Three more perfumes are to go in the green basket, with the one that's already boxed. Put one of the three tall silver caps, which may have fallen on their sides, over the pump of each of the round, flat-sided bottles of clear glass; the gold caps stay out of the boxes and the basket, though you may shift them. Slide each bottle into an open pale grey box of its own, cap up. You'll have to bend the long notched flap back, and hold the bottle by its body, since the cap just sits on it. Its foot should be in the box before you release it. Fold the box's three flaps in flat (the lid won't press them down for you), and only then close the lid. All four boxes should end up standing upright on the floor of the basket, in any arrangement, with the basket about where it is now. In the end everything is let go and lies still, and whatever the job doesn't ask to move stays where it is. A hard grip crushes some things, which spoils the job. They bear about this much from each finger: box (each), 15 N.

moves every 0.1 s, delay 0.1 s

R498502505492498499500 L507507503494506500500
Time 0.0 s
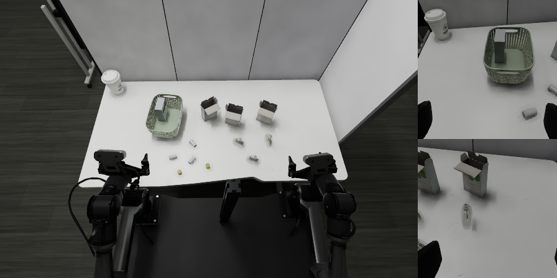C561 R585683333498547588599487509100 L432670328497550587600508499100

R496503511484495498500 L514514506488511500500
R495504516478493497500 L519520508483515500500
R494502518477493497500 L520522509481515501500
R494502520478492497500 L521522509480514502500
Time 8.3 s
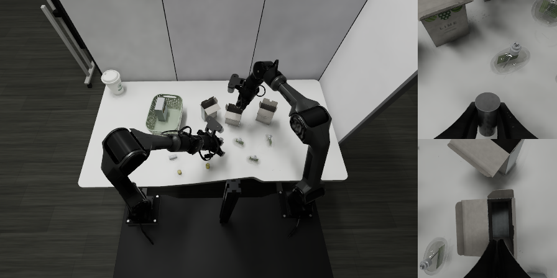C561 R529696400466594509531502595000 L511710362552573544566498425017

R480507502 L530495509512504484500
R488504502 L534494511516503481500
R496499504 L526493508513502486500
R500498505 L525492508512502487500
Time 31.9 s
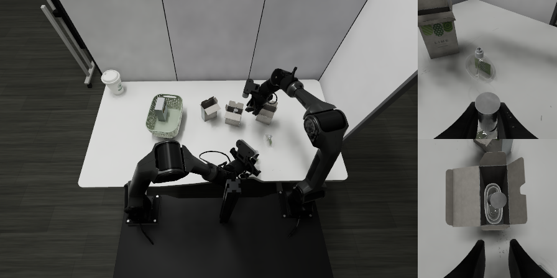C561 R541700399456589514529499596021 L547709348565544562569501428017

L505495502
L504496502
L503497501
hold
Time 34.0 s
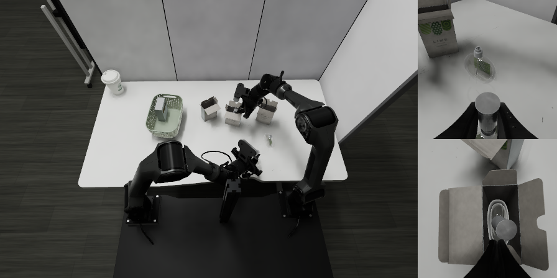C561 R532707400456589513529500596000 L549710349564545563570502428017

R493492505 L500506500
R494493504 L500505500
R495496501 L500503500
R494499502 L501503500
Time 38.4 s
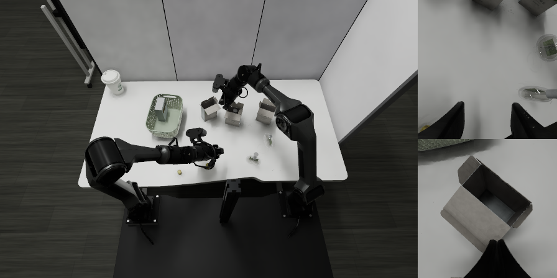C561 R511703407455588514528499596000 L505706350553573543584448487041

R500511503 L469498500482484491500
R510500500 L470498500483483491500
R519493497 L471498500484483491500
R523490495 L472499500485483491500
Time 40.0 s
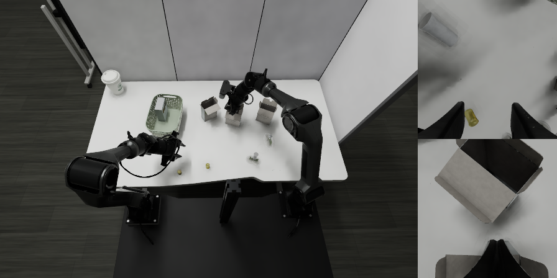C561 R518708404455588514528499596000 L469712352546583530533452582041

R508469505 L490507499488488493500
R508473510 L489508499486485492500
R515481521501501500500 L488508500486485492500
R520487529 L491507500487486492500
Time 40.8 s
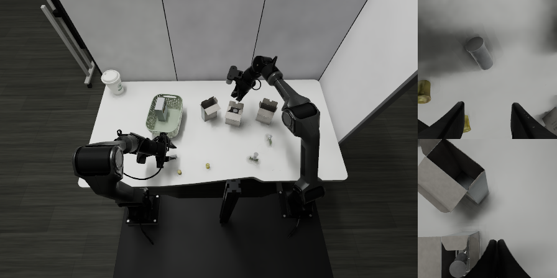C561 R525699416456588515530499595000 L461718352549584522503473596041

R502496500 L494503502491489492500
R501496500 L495502503491489492500
R501497501 L495502504492490492500
R501497501 L494502504492489492500
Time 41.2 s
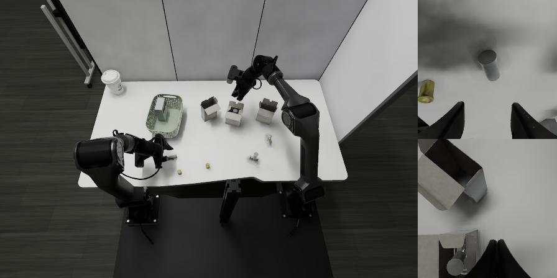C561 R526699416456588514529499596000 L457720351552583520489484598041

R501497500 L497500504495493494500
R501499500 L498499504496493494500
L497500504495492493500
L496500504494491493500
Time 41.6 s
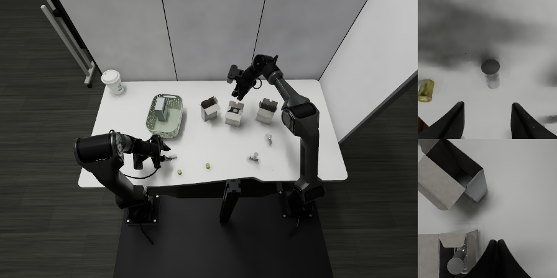C561 R526698416456589514529499596000 L455721351554582519479492597041

L496501504494491492500
L498499504496494494500
L500498504498497496500
L502497504500499497500
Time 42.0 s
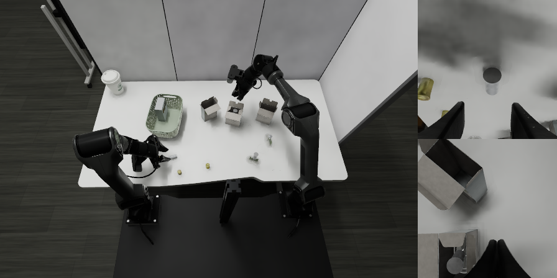C561 R526698416456589514529499596000 L453722352557580518470499596041

L502497503
L502497503
L503497503
L502497503
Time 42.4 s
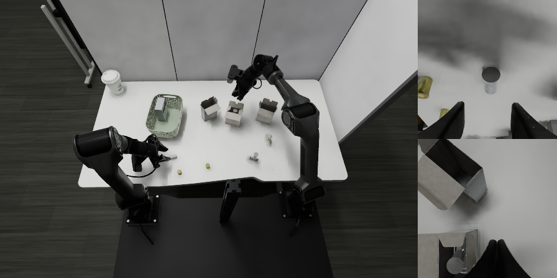C561 R526698416456589514529499596000 L453722352558579518470500595041

L502498502
hold
hold
hold
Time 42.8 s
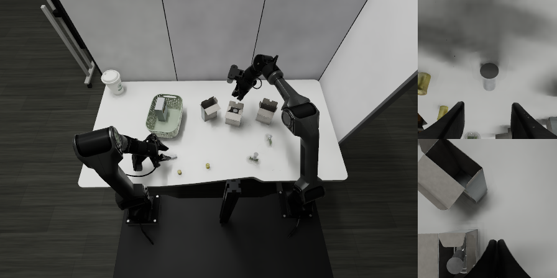C561 R526698416456589514529499596000 L454722352559579519469500595041

hold
R493500487499500497500
R485501475498500495500
R480501466497500493500
R479500470498500495500
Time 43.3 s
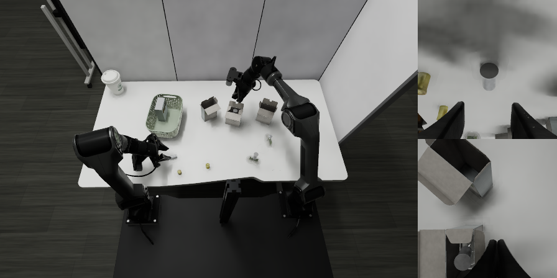C561 R525700412460591512528500596000 L454722353559579519469500595041

R484501479500500497500
R490509489
R494516496
R496517500
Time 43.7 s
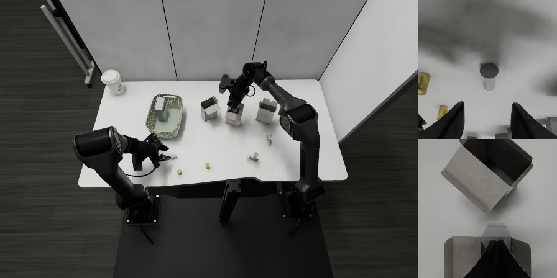C561 R521702405464593509527501596000 L454722353559579519469500595041

R498516502
R498515501
R498516501
R497511501
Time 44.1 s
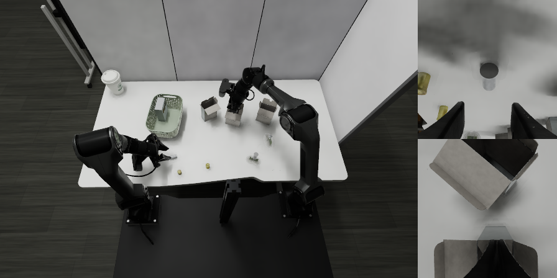C561 R521707405464593510527500596000 L454722353559579519469500595041

R496506500
R496506499
R497506499
R496506499
R497506499
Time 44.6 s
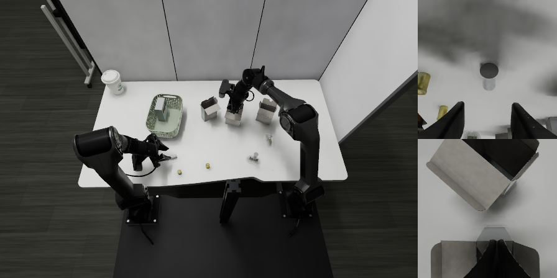C561 R521708405464593511527499596000 L454722353559579519469500595041

R498500498
R501494498
R504491497
R507489497
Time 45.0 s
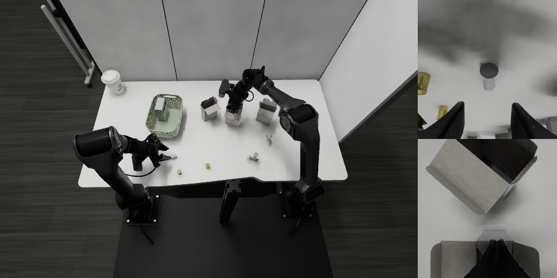C561 R520708405463592512528499596000 L454722353559579519469500595041

R516490495
R525491494500500499500
R522496496
R514501498
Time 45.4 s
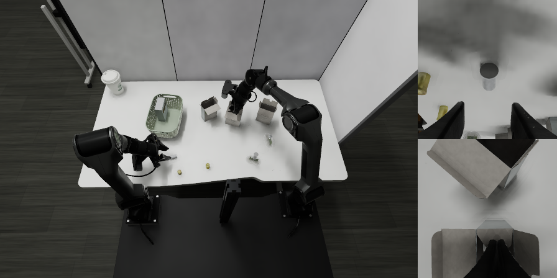C561 R525708404464593510528500596000 L454722353559579519469500595041

R505499500
R501496500
R502494501
R501493502
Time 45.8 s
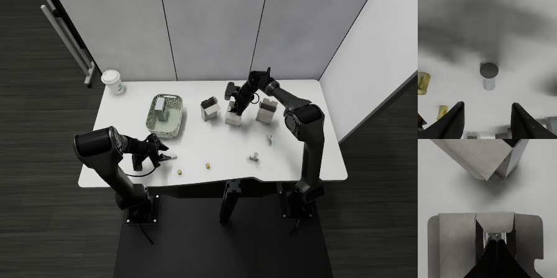C561 R527709403465593510527500596000 L454722353559579519469500595041

R500495501
R500496501
R499499501
R499501500
R498500499
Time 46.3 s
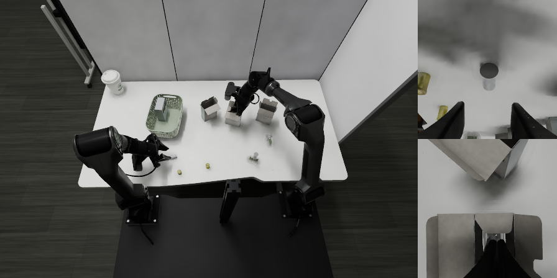C561 R527709403464593511528500596000 L454722353559579519469500595041

R497500497
R495501496
R495501495
R494501494
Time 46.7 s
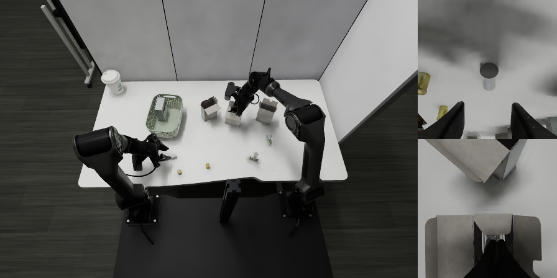C561 R527709403464592512528499596000 L454722353559579519469500595041

R493501493
R494501494
R496501494
R497501495
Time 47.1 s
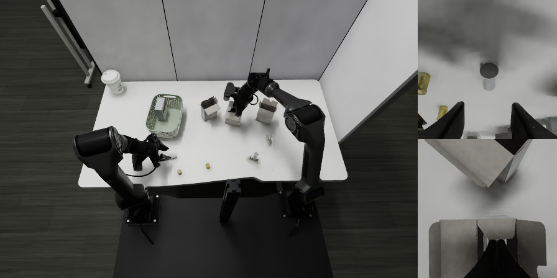C561 R525709403463592512528498596000 L454722353559579519469500595041

R497501495
R497501495
R497501495
R499482498
R502464500
R503462506
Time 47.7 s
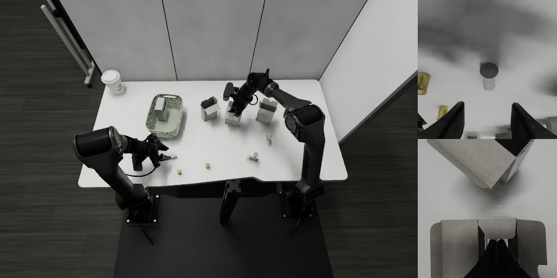C561 R525708402464592512528499596000 L454722353559579519469500595041

R505468512501500502500
R506479519502500503500
R507489523502500504500
R508495523501501504500
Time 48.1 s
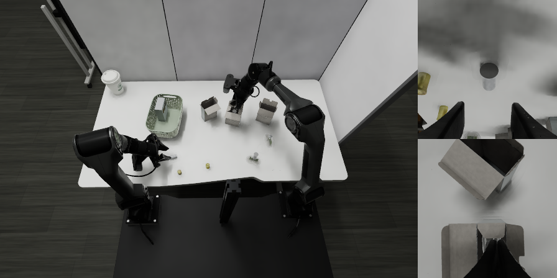C561 R524699406462592513528498596000 L454722353559579519469500595041

R507498520500500503500
R505497517500500503500
R504496514
R504496512500500503500
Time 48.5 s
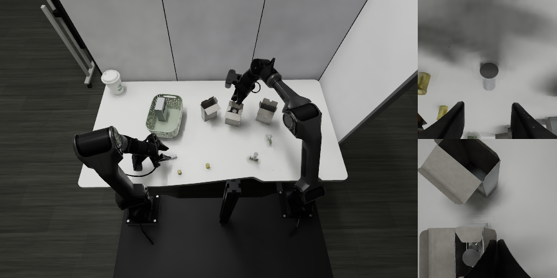C561 R525699411459590513528499596000 L454722353559579519469500595041

R505496512
R505496512501500503500
R505496511
R505496508
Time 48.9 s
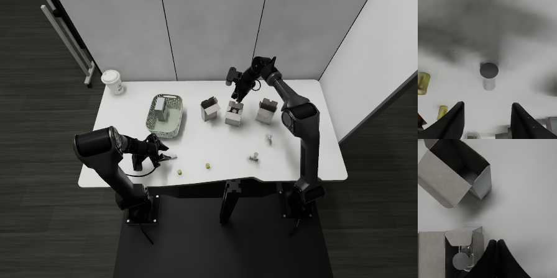C561 R525699414458590514529499596000 L454722353559579519469500595041

R504496506
R504496504
R504497504
R504497503
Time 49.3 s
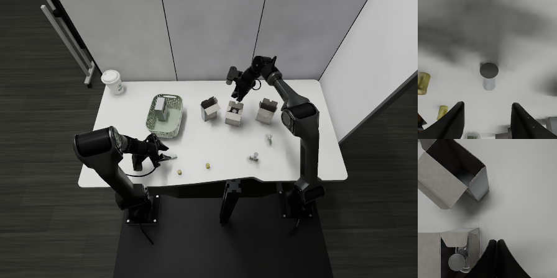C561 R526699415457589514529499596000 L454722353559579519469500595041

R504497503
R504497503
R502498502
hold
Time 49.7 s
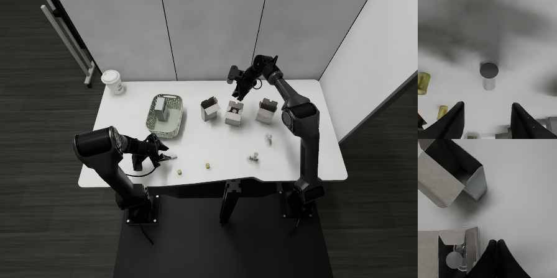C561 R527699416456589514529499596000 L454722353559579519469500595041

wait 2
R498509500
R497519500
R497523498499499500500
R496524498
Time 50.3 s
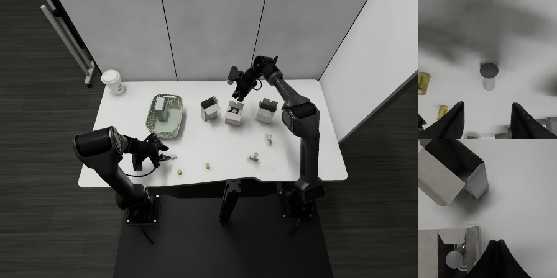C561 R527701415456589513528500596000 L454722353559579519469500595041

R494514490
R492504483
R490495478
R487487476503500501500
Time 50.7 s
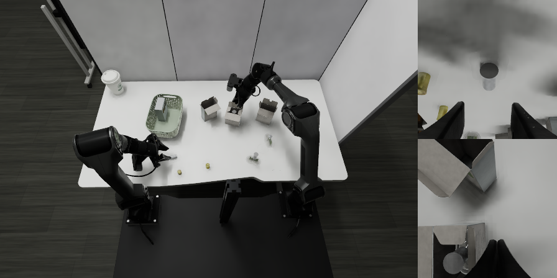C561 R527708412457590510528503596000 L454722353559579519469500595041

R488491480503500501500
R491499484503501501500
R493508490503501501500
R494513493
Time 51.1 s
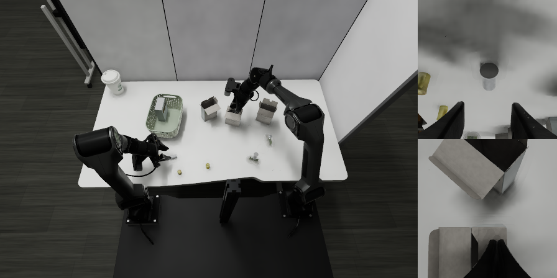C561 R524707405457590511527502596000 L454722353559579519469500595041

R495508497
R496506497
R497507497
R497507496
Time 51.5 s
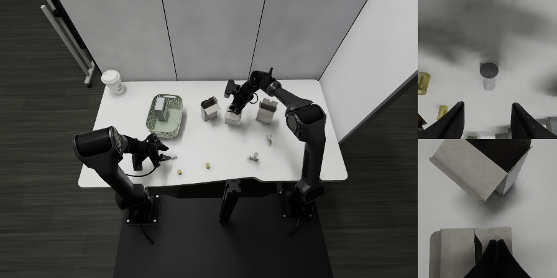C561 R523707404456589513528500596000 L454722353559579519469500595041

R499495495
R502483494500500500500
R512479485500500502500
R523474478501500505500
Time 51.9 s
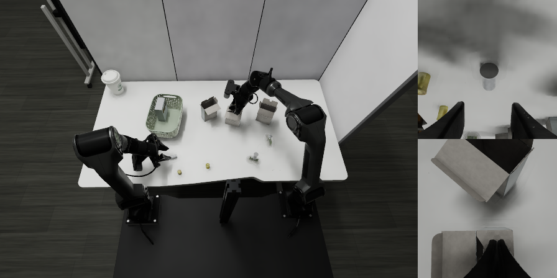C561 R523706404455589513528500596000 L454722353559579519469500595041

R522478479502500505500
R525487480503500506500
R525494480503500506500
R525497481504500506500
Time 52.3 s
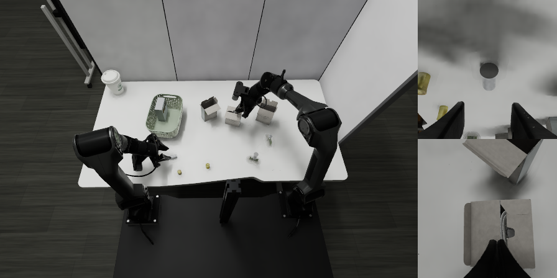C561 R530702395451586512527502596000 L454722353559579519469500595041

R517495490504501504500
R513498494504501503500
R511501496503501503500
R511503495503501503500
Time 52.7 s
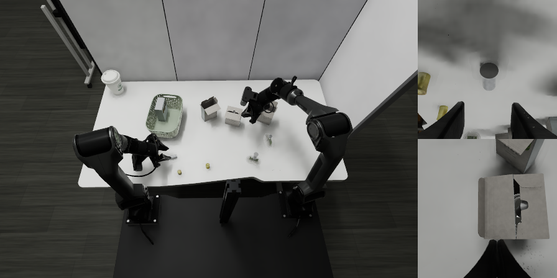C561 R536703390447584513527502596000 L454722353559579519469500595041

R510502496503501503500
R508500497503501503500
R508499498503501502500
R507499498503501502500
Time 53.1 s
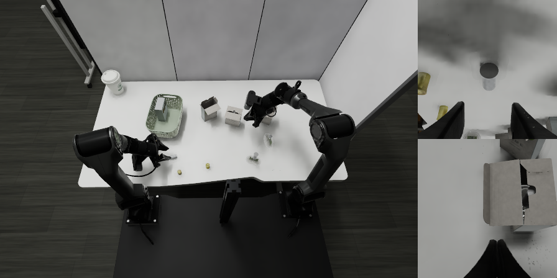C561 R539705388445582513526503596000 L454722353559579519469500595041

R507500498503501502500
R507500498503502502500
R506498500503502501500
R504496502503501501500
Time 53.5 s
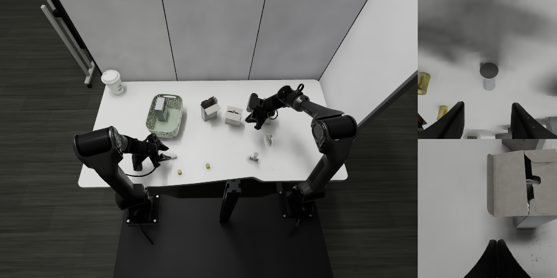C561 R540707386443581514526502596000 L454722353559579519469500595041

R503494503
R502494503
R502495502
R502495503
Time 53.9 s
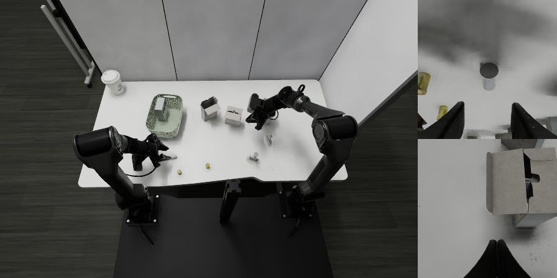C561 R541707386443581514526501596000 L454722353559579519469500595041

R502496502
R501498501
hold
hold
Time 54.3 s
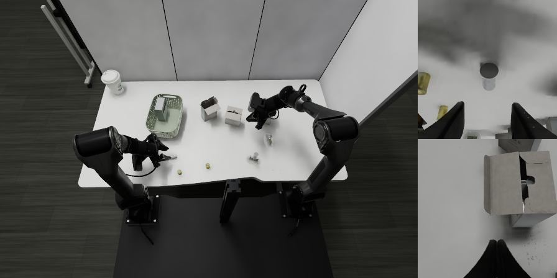C561 R541705387443580516527500596000 L454722353559579519469500595041

hold
R491512503 L504514501500500500491
R482523505 L509529503500500500491
R484522505 L508526502500500501494
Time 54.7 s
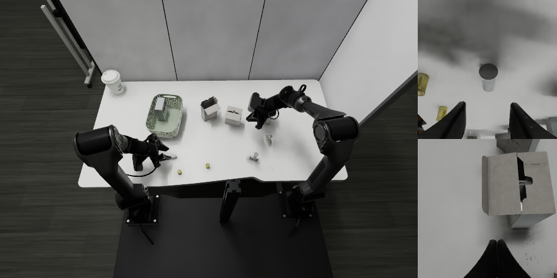C561 R541706388443580518528499596000 L454723353559578519470500595036

R481528503 L509523502
R479531504 L511521502
R482520503 L509516500
R488507502 L504510498
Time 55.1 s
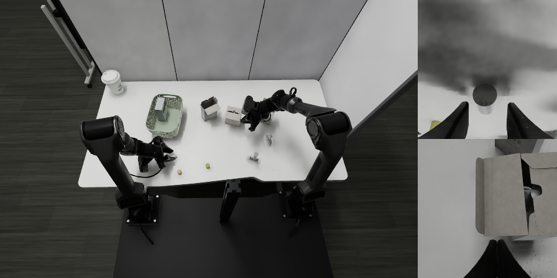C561 R535714390443580518528499596000 L458731355559578519470499595033

R494488502 L501504497
R496477503 L500503496
R495470504 L500503495
R494466506 L500503495
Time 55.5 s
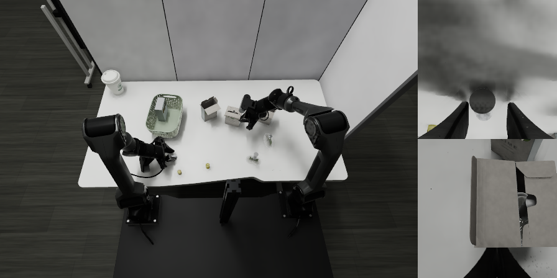C561 R534711391443580519530499596000 L458732355559578520469499595033

R493471513 L500502496499500500477
R494478518 L500502498500500500477
R494492520 L504488500503505501487
R495507521497499499500 L508474500506510502493
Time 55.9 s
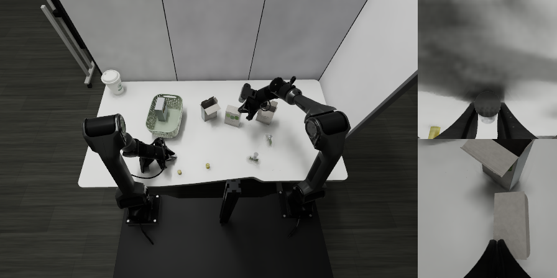C561 R532701397442579520529497596000 L458732354559579519470499595017

R496516515496499498500 L512468501509515504493
R498517511497499498500 L515468503512519505493
R505505500497502499500 L517469505513521505504
R512493491497506499500 L517470506514522505500
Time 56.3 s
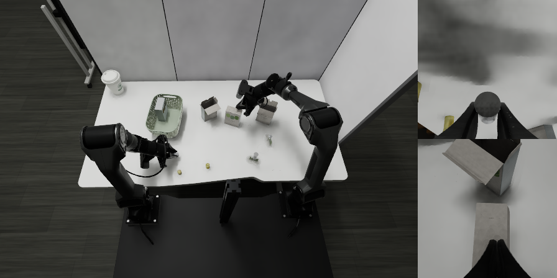C561 R530703403443580519529498596000 L462724354557580517486489598017

R521490480497511499500 L517472505513520504490
R528488473497516498500 L516475505511519504490
R527491474498516498500 L514479504509516503504
R529493476498517498500 L515480504508516503500
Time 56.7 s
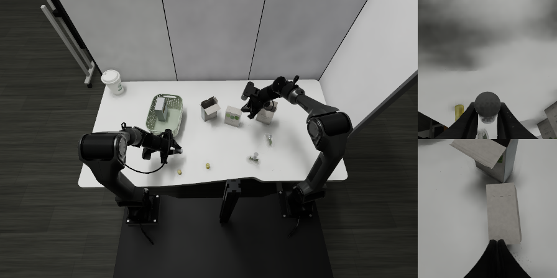C561 R537700395446581522540501592000 L467717355556581514509477597017

R530493475498518498500 L516481504509516504500
R528494477498517498500 L516482504508515504500
R529493476499517498500 L517483505508515504500
R531493475499518498500 L518484505507516504500
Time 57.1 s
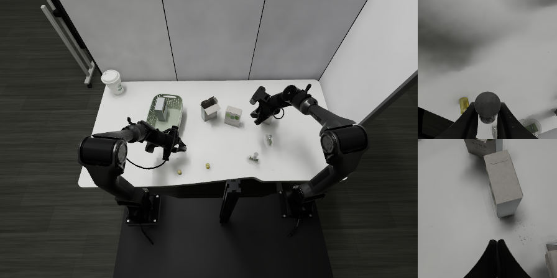C561 R546697387452582530556503582000 L472713356555583511527470592017

R529493476499517498500 L517485505507515504500
R529493475498517498500 L518487505506516504500
R531492474498518498500 L520489505506517505500
R529493476498517498500 L519491505505516505500
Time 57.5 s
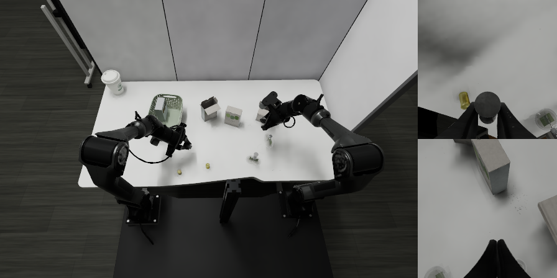C561 R555694378460583538571502570000 L477710357552585507544466583017

R530493474498517498500 L520494504505516505500
R531494471497518498500 L521496505505516506500
R529495472497516498500 L520496505505515506500
R529495471496517498500 L521496505505515506500
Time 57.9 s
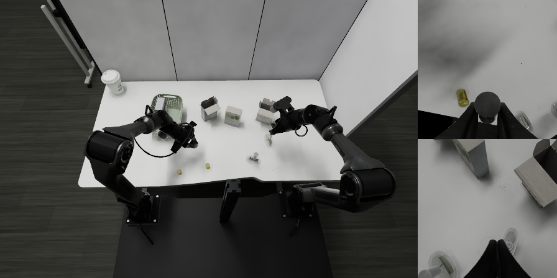C561 R565691370469584545584502555000 L484709358548588503560465572017

R530494470496517498500 L523497505506515507500
R529495471496517499500 L522497505505514506500
R530495470496517498500 L522497506506514506500
R531495469496518498500 L523496507507515507500
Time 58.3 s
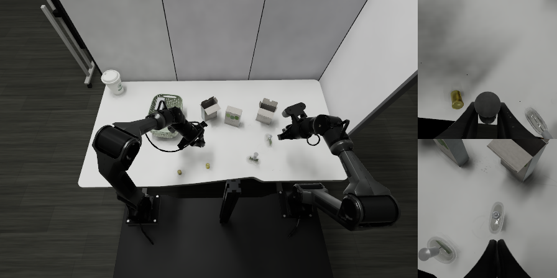C561 R574688361478585549593502538000 L492709359542591500574466558017

R529495471496516498500 L523496507507514507500
R530495470496517498500 L524496507508514507500
R531494468496517498500 L525496507509514507500
R528495470496516498500 L524496507509513506500
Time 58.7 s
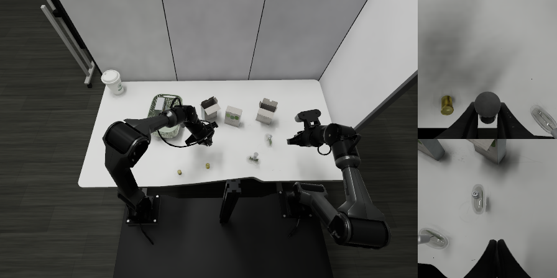C561 R583685353489586551598501519000 L499709361535594500585468542017

R525496472497514497500 L529496508511514507500
R522496475499513496500 L534496510513515508500
R521495476501513495500 L539495511516517509500
R520496477502512495500 L541494512517517509500
